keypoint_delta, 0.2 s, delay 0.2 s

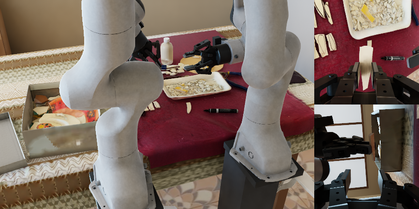R 114 603 1202, -95 8 -29, 10 99 -6, 40. L -9 616 1192, 53 84 11, 84 -54 7, 16. Camera 807, 0 55 84, 100 0 0

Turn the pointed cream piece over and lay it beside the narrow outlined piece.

R465520504518442496488451496 L472501497545439520582432523
